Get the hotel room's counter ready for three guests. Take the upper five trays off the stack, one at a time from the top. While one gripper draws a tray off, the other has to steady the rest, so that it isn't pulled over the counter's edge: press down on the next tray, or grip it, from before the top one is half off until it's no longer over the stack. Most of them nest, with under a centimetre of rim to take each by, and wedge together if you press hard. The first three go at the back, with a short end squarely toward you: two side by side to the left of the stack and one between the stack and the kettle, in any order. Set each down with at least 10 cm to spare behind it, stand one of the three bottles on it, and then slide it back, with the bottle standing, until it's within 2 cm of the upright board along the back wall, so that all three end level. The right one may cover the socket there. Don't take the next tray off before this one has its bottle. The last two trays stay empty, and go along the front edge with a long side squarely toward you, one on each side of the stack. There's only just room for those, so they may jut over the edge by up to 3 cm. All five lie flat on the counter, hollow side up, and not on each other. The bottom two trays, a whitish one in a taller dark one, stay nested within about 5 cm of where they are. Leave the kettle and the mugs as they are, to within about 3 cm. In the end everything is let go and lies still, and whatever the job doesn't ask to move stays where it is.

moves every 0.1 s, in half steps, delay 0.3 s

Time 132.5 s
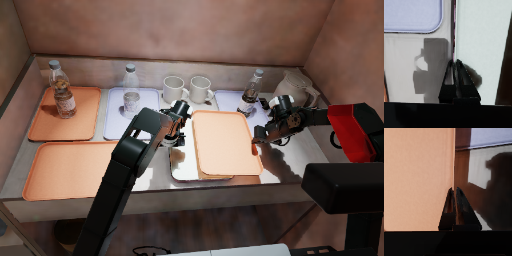C545 R579664400469588535595531505002 L500673395498588547599494515002

R563490450502540498499
R559490450502538500499
R559490452502540500499
R555490453502540498499
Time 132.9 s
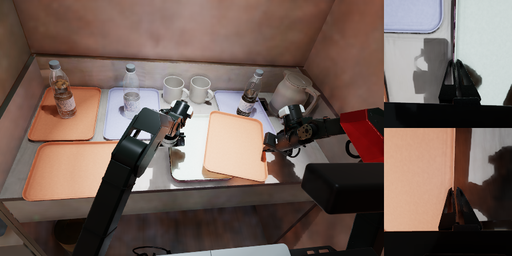C545 R590665392480589541593530480002 L500673395498588547599494515002

R553492455502540498499
R549492457502540498499
R546494459502540498499
R544494460502538498499
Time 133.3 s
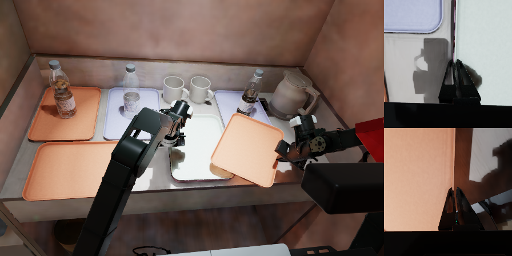C545 R601665383493589545584529454002 L500673395498588547599494515002

R542494462502538500499
R536498463502540500499
R530502465500540498499
R515508467500538498499
